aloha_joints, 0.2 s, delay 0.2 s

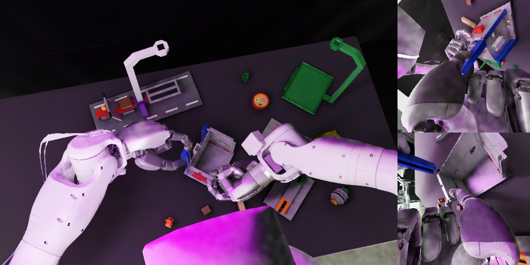R joints 73 -49 -13 95 123 -52 -22, 345 -32 88, 47 77 -44, 82 -57 -11, 0, tips -41 -90 193, -41 -95 192, -28 -77 98, -6 -78 91, 12 -85 82. L joints 46 -42 38 91 -105 28 24, 392 22 159, -39 -59 -71, 84 -55 -1, 15, tips -43 85 193, -44 109 194, -26 79 99, -6 81 93, 13 87 83. Camera 172 34 1059, 29 -6 -96, -21 -98 0
[0.800, -0.736, 0.661, 1.590, -1.838, 0.481, 0.419, 0.16, -0.043, 0.085, 0.193, -0.044, 0.109, 0.194, -0.026, 0.079, 0.099, -0.006, 0.081, 0.093, 0.013, 0.087, 0.083, 1.269, -0.850, -0.235, 1.653, 2.153, -0.902, -0.379, 0.00, -0.041, -0.090, 0.193, -0.041, -0.095, 0.192, -0.028, -0.077, 0.098, -0.006, -0.078, 0.091, 0.012, -0.085, 0.082]

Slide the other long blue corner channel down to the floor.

[0.794, -0.732, 0.652, 1.573, -1.851, 0.464, 0.431, 0.00, -0.044, 0.084, 0.193, -0.044, 0.109, 0.194, -0.026, 0.079, 0.099, -0.006, 0.081, 0.093, 0.013, 0.087, 0.083, 1.269, -0.850, -0.235, 1.653, 2.153, -0.902, -0.379, 0.00, -0.042, -0.090, 0.193, -0.042, -0.096, 0.192, -0.028, -0.077, 0.098, -0.006, -0.078, 0.091, 0.012, -0.085, 0.082]
